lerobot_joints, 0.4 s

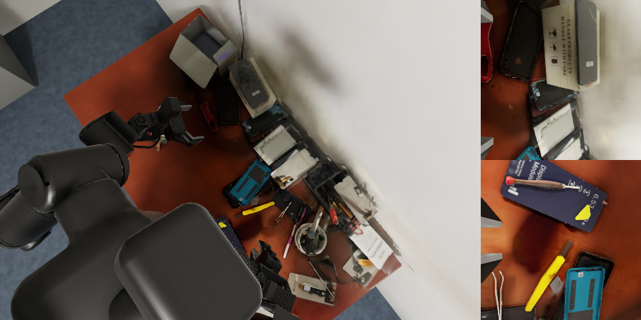R joints 34 -46 31 -136 51 25 54, 157 -113 86, 14 41 -90, 93 24 26, 28. L joints 55 8 24 -133 9 25 -29, 241 324 139, 76 -24 -61, -25 -97 6, 107. Camera 187 28 1048, 10 13 -99, 81 -59 0
{"right_j1.pos": 33.9, "right_j2.pos": -45.8, "right_j3.pos": 31.4, "right_j4.pos": -135.9, "right_j5.pos": 51.2, "right_j6.pos": 25.1, "right_j7.pos": 53.8, "right_grip.pos": 27, "left_j1.pos": 55.1, "left_j2.pos": 8.0, "left_j3.pos": 23.9, "left_j4.pos": -133.3, "left_j5.pos": 9.2, "left_j6.pos": 25.0, "left_j7.pos": -29.1, "left_grip.pos": 100}

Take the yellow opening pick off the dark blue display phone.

{"right_j1.pos": 21.3, "right_j2.pos": -39.4, "right_j3.pos": 45.8, "right_j4.pos": -131.1, "right_j5.pos": 65.8, "right_j6.pos": 20.8, "right_j7.pos": 69.1, "right_grip.pos": 26, "left_j1.pos": 55.1, "left_j2.pos": 8.0, "left_j3.pos": 23.9, "left_j4.pos": -133.3, "left_j5.pos": 9.2, "left_j6.pos": 25.0, "left_j7.pos": -29.1, "left_grip.pos": 100}
